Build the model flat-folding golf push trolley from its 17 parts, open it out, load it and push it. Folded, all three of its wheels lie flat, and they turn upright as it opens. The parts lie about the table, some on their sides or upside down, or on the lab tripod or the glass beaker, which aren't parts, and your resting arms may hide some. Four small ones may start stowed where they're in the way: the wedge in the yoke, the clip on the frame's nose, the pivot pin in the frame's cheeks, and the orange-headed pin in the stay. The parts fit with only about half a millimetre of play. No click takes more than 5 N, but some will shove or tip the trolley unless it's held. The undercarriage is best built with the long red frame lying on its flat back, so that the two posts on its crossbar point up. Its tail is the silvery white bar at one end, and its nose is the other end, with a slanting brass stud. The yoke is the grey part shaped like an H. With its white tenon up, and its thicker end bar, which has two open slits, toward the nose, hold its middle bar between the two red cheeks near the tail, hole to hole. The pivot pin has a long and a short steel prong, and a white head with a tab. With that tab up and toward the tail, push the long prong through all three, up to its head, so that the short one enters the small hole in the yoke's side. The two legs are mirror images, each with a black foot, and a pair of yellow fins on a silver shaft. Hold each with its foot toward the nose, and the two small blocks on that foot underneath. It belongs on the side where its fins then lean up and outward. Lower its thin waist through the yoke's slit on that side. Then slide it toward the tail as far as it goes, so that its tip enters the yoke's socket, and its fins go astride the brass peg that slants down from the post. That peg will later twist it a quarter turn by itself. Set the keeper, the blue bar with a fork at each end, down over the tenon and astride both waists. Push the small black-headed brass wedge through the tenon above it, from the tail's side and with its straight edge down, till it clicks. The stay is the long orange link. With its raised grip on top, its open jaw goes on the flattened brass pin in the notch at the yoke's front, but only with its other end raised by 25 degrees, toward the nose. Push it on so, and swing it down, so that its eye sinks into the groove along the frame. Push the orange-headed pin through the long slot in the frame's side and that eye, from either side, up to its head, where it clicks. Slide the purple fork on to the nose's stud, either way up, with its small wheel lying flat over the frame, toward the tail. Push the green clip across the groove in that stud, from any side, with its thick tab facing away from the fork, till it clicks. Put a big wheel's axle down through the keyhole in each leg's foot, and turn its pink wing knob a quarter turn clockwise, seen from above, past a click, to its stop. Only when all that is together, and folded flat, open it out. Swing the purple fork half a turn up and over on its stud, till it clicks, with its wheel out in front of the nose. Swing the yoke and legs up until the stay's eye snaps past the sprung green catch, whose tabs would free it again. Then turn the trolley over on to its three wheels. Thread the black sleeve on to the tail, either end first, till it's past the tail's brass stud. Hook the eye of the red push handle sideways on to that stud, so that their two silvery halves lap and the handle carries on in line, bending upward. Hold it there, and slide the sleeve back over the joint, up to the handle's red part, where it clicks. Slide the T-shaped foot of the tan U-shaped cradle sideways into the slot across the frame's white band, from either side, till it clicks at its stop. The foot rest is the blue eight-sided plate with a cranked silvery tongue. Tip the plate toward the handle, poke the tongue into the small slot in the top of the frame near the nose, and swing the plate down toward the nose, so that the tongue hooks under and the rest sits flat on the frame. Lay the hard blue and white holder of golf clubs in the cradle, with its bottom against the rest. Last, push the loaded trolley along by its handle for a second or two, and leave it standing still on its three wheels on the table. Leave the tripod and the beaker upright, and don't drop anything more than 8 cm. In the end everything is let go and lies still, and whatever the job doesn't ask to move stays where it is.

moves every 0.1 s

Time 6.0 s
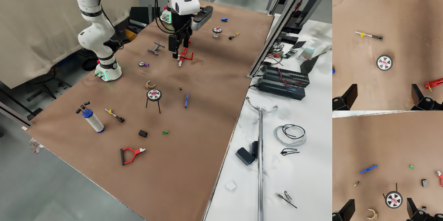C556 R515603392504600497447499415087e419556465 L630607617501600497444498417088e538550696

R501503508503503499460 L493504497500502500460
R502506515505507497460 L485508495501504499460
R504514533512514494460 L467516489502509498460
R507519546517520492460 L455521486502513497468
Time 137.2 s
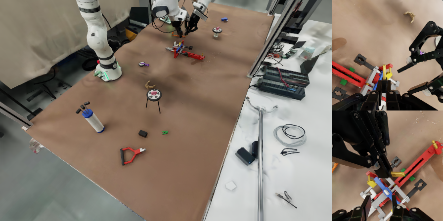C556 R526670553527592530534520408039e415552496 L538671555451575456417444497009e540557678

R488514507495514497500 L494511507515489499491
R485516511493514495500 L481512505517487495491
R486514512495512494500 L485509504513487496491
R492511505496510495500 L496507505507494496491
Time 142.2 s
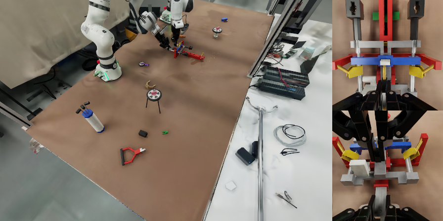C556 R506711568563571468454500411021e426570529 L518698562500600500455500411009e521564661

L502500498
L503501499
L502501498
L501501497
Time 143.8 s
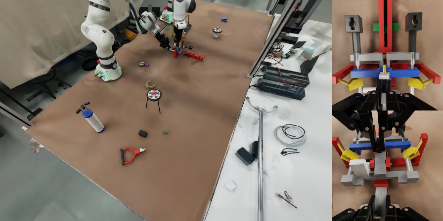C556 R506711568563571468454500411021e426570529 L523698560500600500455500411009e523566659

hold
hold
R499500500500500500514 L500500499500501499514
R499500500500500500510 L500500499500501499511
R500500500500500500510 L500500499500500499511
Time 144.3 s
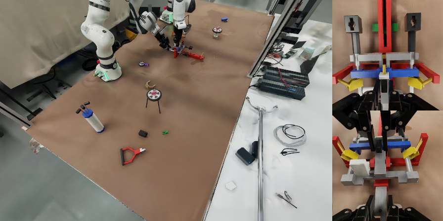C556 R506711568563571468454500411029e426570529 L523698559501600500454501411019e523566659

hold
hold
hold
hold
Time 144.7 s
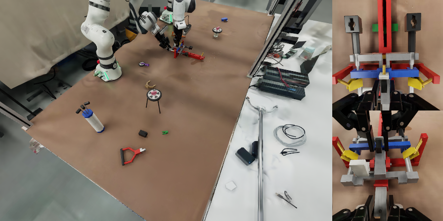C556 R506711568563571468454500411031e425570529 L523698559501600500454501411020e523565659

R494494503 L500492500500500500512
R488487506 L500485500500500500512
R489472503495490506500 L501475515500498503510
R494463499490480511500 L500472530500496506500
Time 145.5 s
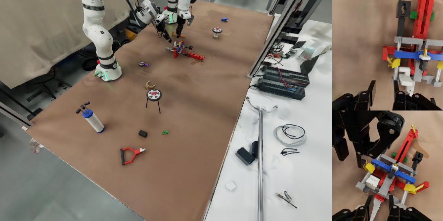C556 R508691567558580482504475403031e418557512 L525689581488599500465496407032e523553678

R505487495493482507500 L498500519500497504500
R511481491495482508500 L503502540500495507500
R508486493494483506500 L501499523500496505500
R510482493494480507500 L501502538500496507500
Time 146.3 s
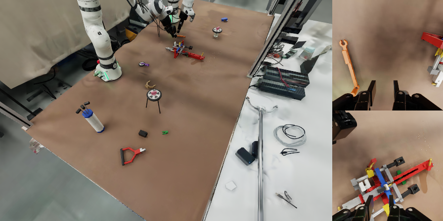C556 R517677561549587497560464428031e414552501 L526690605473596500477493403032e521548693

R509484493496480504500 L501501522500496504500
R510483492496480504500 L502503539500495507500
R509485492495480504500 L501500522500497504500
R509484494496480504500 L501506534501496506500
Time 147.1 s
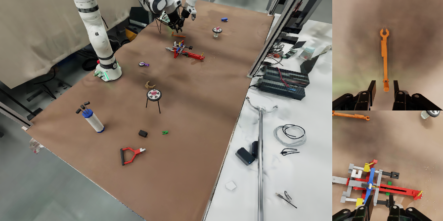C556 R526662555539591514591463482031e410550496 L527694627461592499489494401032e519547701

R510483493498479502500 L497506498
R512481492497477502500 L496512498
R509484495498479501500 L500508500
R512481492499477500500 L499504500
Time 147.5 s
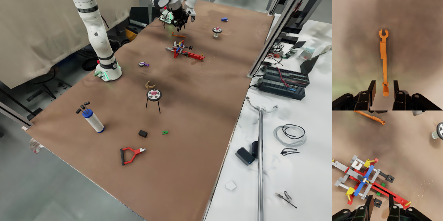C556 R531654552533592522592464514031e409550495 L526698627461592499489494401032e521547698

R509485493499479499500
R513480491499476499500
R510485495499480499500
R515480493501475498500
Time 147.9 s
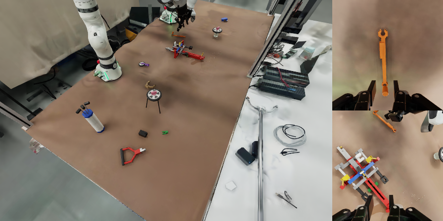C556 R536647549526592530581462544031e411550494 L526698626461592499489494401032e520547698

R520476490500465496500
R518486495501476498500
R512503501501491500500
R503513508499497499500
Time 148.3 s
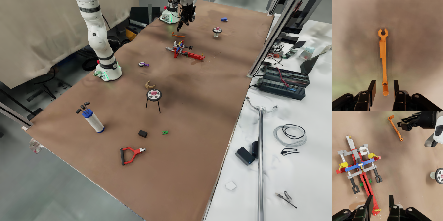C556 R541644547520591537565460564031e416552493 L526698627461592498489494401032e520547699

R501505503
R500497497
R499499499
hold
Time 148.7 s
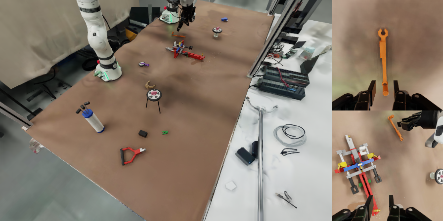C556 R542644547520591537565459565031e416552494 L526698627461592498489494401032e520547698

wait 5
L497505500501500499500
L494509500502500498500
L488522500504500496500
L485531500506501495500
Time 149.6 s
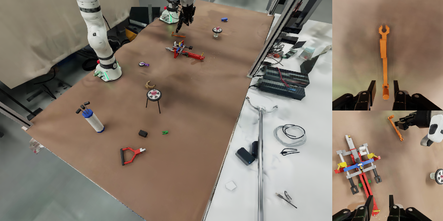C556 R542644547520591537565460565031e417552494 L522703627464593502488498401032e521548694

L488530500504501497500
L493523498
L498512499
L497507500
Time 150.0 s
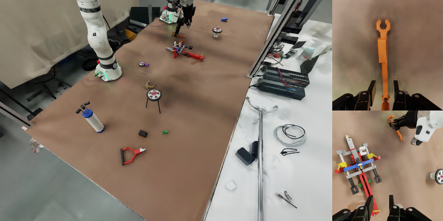C556 R542644547520591537565460565031e417552494 L520711627466594504488500401032e523551685

L499502499
hold
hold
hold
L500501499500500500468
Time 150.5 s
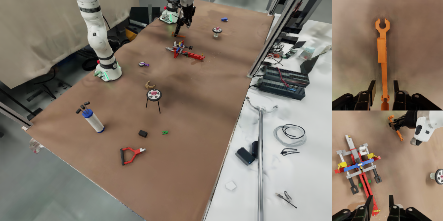C556 R542644547520591537564460565031e417552494 L519712627466594504488500401031e523551684

L500501499500500500468
L500501500500500500471
L500500500500500500479
L500500500500500500489
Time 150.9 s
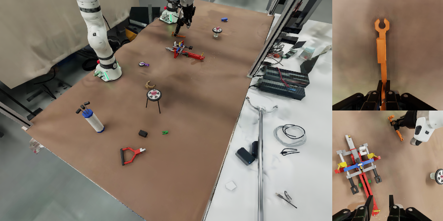C556 R542644547520591537564460565031e417552494 L519712627466594504488500401007e524551684

L500500500500500500493
L500500500500500500493
L500500500500500500493
L500491500
L500483500
L504469491500489501493
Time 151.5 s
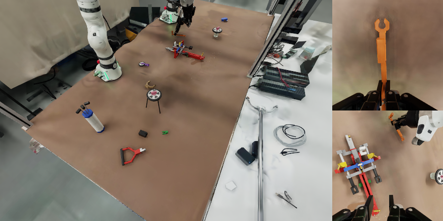C556 R542644547520591537564460565031e417552494 L520707626466594503492500400007e522550688

L508462482501478502493
L514464468500468505493
L516471460501462508493
L518477455501462510493
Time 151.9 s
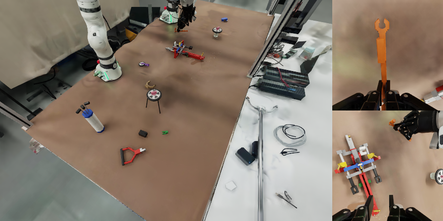C556 R542644547520591537564460565031e417552494 L526693611461591485541502409007e521548696

L517478455502463512493
L518477453502463514493
L518478454502463516493
L518478453503464518493
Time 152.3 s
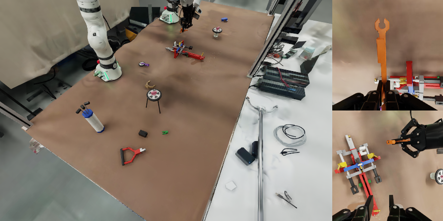C556 R542644547520591537565460565031e417552494 L534685594458584466579516440007e523548693

L518478454503465519493
L519478454503467521493
L518477454502467523493
L518477453503469526493
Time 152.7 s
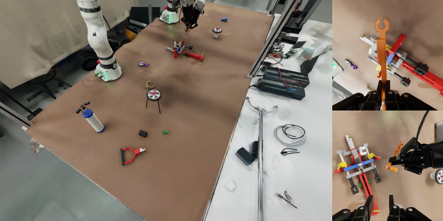C556 R542644547520591537565460565031e417552494 L543674572455570444586550494007e528551686

L518477453503470526493
L520477452503472528493
L519477453503473529493
L518478455502476530493
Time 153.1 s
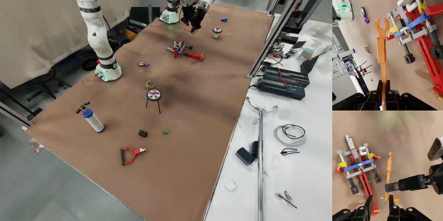C556 R542644547520591537565460565031e417552494 L551664552456554429553580529007e533555679

L518479457502478529493
L512485469501485521493
L508490480501492513493
L503495493501496507493
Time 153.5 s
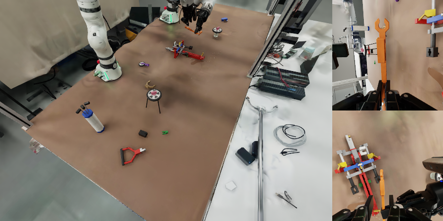C556 R542644547520591537565460565031e417552494 L556659541458544421522590538007e537558674

L501497498
hold
hold
hold
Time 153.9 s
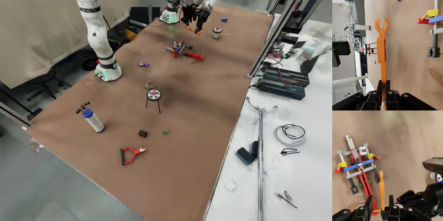C556 R542644547520591537565460565031e417552494 L556659541458544421521590539007e537558674

hold
hold
hold
hold
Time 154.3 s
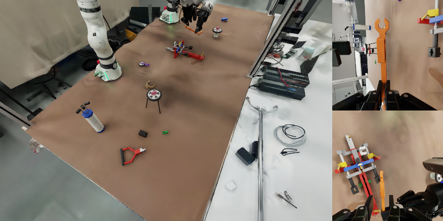C556 R542644547520591537565460565031e417552494 L556659540458544421521590538007e537558674

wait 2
R501505501
R501509503
R504520508
R506527512500499500500
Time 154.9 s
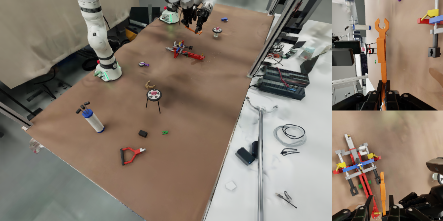C556 R542649549519591536565460565031e419553495 L556659541458544421521590539007e537558674

R506525511
R506517508
R503506504
R501504503
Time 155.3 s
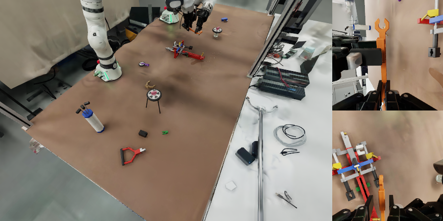C556 R544656552519591536564461566031e424556496 L556659541458544421521590539007e537558674

R501502502
hold
hold
hold
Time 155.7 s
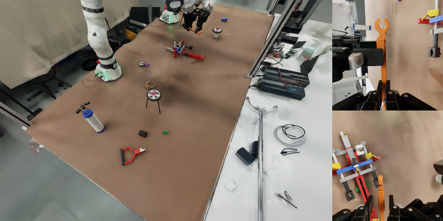C556 R544656552519591537564460566031e424556497 L556659541458544421521590539007e537558674

hold
hold
hold
R500499500500500499469
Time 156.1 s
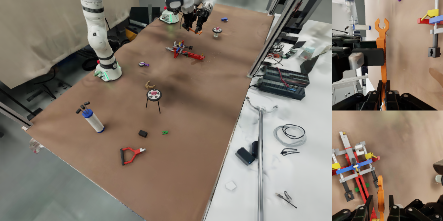C556 R544656552519591537564460566029e424556497 L556659541458544421521590539007e537558674

R500499500500500500469
R499500500500500500472
R499500499500500500483
R500499500500500500490
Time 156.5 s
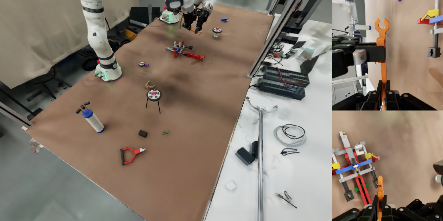C556 R544656552519591537564460566009e424556497 L556659541458544421521590538007e537558674

R500499500500500500490
R500500500500500500490
hold
L501500500500500500514
L501500500500500500513
L501500500500500500513
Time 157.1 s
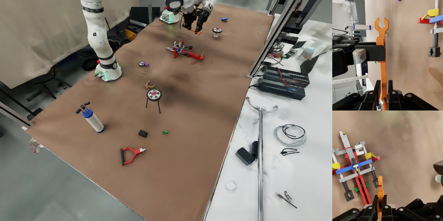C556 R544656552519591537564460566009e424556497 L556659541458544421521590538017e537558674

L499500500500501500505
hold
hold
hold
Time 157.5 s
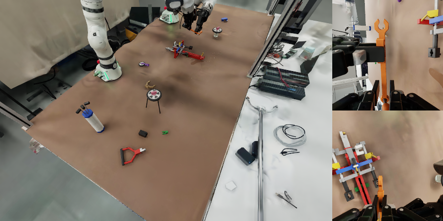C556 R544656552519591537564460566009e424556496 L556659541457544421521590538020e537558675

hold
R496503493 L504496507500500500509
R493507486 L508492514500500500509
R494506487503515505490 L511486524497504492507
R497502494506529511490 L511483528495508484500
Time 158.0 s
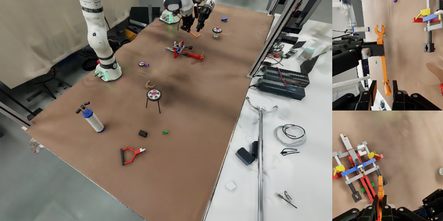C556 R542658548519591537572461558009e422555495 L559656545458544421527589536029e537556678

R498500500507534514490 L505487522493513474500
R498500498507536515490 L499490514492518466500
R499500496507537515490 L497493508492519464500
R498499497507536515490 L496492507492520465500
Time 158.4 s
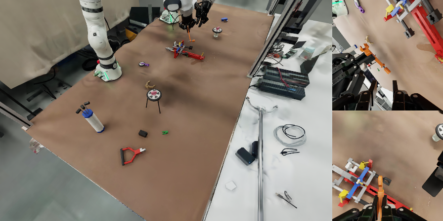C556 R542658547519591537598480499009e422555496 L560650552462555426576564509029e531552686

R498500497507536514490 L496492509492522466500
R498500496508537514490 L495492508493523466500
R498499497508537514490 L494491508494524467500
R498499497508536515490 L494492508494524467500
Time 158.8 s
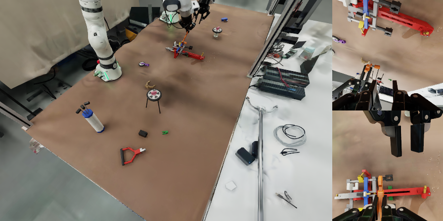C556 R541658546520591537584504445009e421554495 L558646555467566432594518472029e527549690

R498499497507536515490 L494492508495526468500
R498500497507536515490 L494492507495527469500
R498499498507536515490 L494491506496528470500
R498499497508537515490 L495492506496528470500
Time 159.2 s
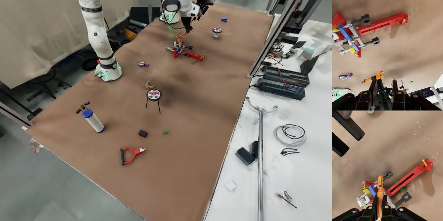C556 R540658545519591537538528412009e420554495 L556643557473575439571473435029e524548694

R498499497508537514490 L493492506497529471500
R497499497507536514490 L493491506498530472500
R498499497507536514490 L494492507499531473500
R498499497508536515490 L494491507499532473500
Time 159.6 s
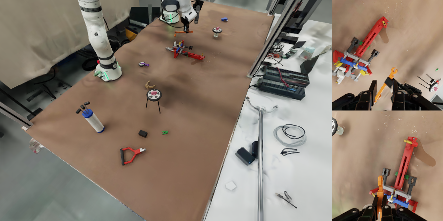C556 R540658543520591537478541411009e419553495 L553639560480583447517450415029e521547697

R498499496508537515490 L493491506500533475500
R497499497508536515490 L493491506501533476500
R498498497507536515490 L494491505501533477500
R498499497507536515490 L493492505501532479500
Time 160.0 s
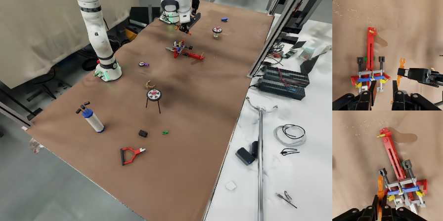C556 R539657542520591537426539445009e418553495 L550636562487589456456455422029e520547699

R498499497507536514490 L493500502501520488500
R497499497507537514490 L496507498501508495500
R498499496507537515490 L499508497500503498500
R498499497508536515490 L499502498
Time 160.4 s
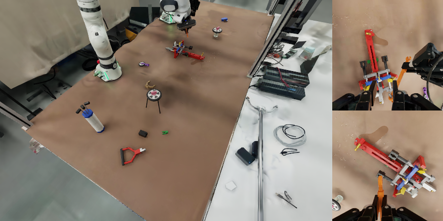C556 R538657541520591537404525492009e416552494 L548637561489590459443460428029e520547698

R499499496508536515490 L500498500
R498498497508536514490
R497498498507535514490
R498499498507533513490
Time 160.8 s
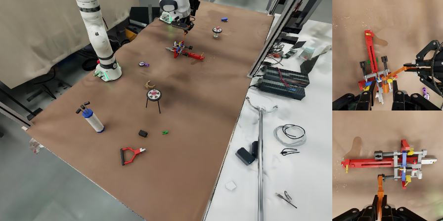C556 R537656539521590537414498552009e415552494 L548637561489590458443460428029e520547698

R499500498504523509490
R500500498502514506490
R500499499501507503490
hold
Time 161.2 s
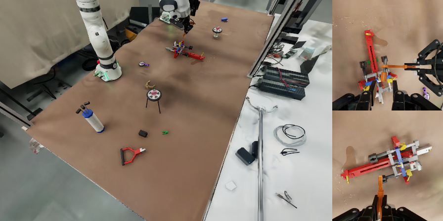C556 R537656539521591537426490566009e415552494 L548637561489590458443460428029e519547698

hold
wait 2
L499502499502501497500
L498504498504502494500
L496508495509504487500
